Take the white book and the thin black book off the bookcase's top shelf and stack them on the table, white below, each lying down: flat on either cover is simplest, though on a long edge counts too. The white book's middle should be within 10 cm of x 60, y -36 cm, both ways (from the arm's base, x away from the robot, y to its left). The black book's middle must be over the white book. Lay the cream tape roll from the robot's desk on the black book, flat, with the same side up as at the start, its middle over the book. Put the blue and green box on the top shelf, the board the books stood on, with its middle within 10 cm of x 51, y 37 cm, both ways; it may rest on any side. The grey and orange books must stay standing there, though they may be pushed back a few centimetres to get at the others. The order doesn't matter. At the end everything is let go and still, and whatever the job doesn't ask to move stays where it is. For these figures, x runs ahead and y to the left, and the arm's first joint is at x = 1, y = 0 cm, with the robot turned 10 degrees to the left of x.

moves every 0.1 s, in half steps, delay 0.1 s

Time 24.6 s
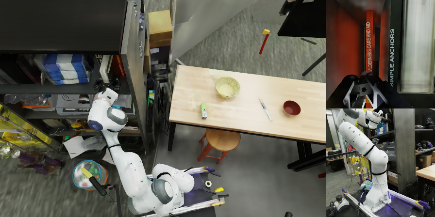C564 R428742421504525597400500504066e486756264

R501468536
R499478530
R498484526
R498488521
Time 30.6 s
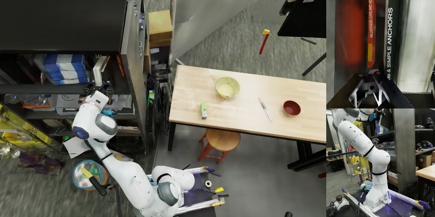C564 R425722400507530595400502506050e492756259

R519472403510500503490
R519474396510502503490
R517474410510500503490
R519476406511502502490
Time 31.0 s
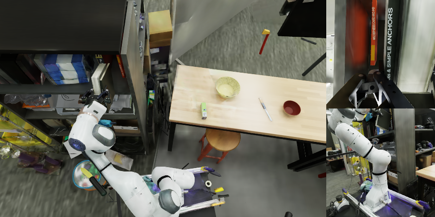C564 R425722390508530595400502507050e494759253

R524480402511502502490
R528484397510502503490
R535494394511502502490
R544504396512502499490
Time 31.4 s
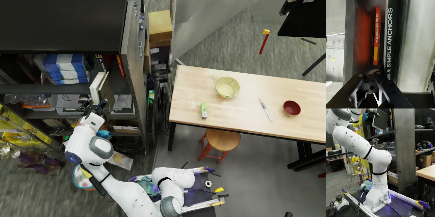C564 R425724377510530595400504509050e496763246

R547508408510502497490
R558518422511504495490
R566526434511504492490
R570532440512504489490
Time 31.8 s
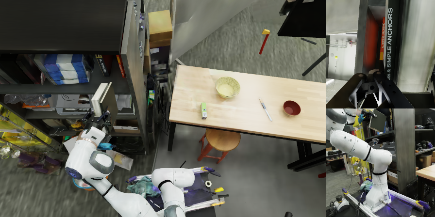C564 R429730363513529595401508511050e502770236

R579536449512504486490
R585538454513504484490
R592538460512504482490
R577518470512504486490
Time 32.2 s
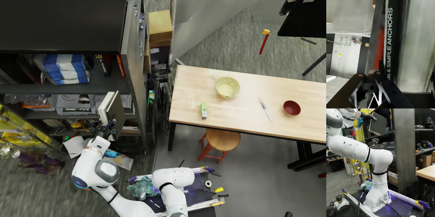C564 R436740357518529594402516514050e507778229

R583514478512506486490
R587512488511508485490
R595514492507510483490
R600514500504512482490
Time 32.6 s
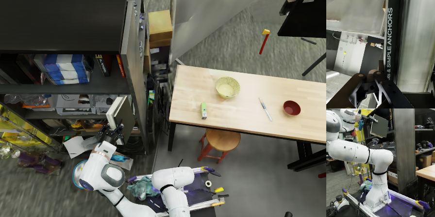C564 R445748355525527593405524518050e511784225

R603512508502514482490
R605508514502514482490
R579494511505510487490
R578492516502510486490
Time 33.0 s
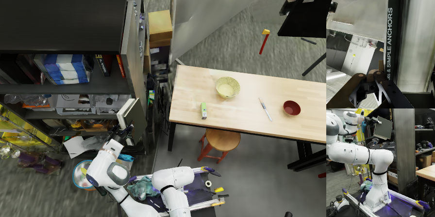C564 R458755357535529589409534525050e513786223

R583490520501512484490
R593492527498516484490
R581486524501514487490
R581486528500516486490
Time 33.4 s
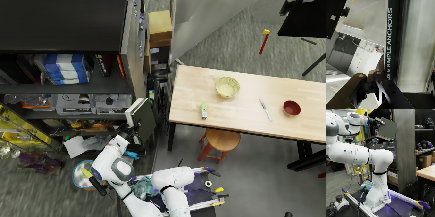C564 R468759361544530585414541530050e513786223

R584488532498516484490
R591490536497518482490
R575488530498514484490
R576490532498514484490
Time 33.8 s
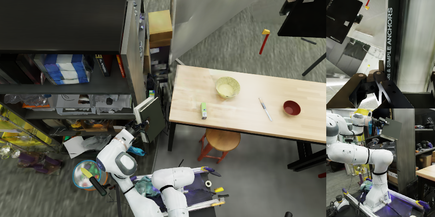C564 R478762365553531579419547535050e510786223

R578490533496514483490
R587494536494518482490
R574488531497514485490
R575490533496514483490
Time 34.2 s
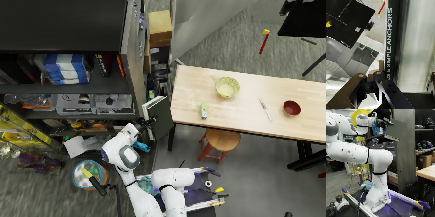C564 R490766371563531571427556540050e506784225

R578490533494514482490
R585494538493516480490
R571490531496512483490
R571492535496514483490
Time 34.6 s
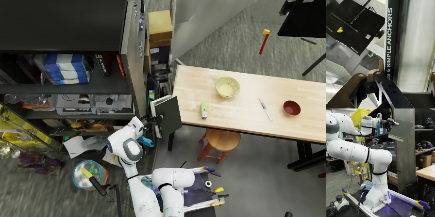C564 R501770376572530562436563544050e501780228

R573490537494514482490
R582492540493514480490
R567488536496510483490
R569492539496510483490
